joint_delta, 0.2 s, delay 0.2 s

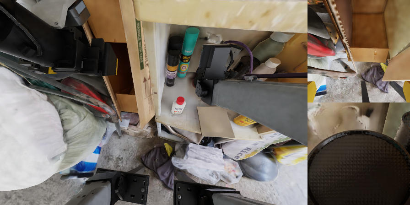R joints 6 98 53 17 38 18, 459 -203 148, 75 -54 -37, -58 -81 1, 76. L joints 12 76 97 -84 6 10, 271 189 302, 47 -1 -89, 0 -100 1, 93. Camera 108 12 454, 48 10 -87, 11 -99 -6

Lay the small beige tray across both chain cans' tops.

R535380430377492578501
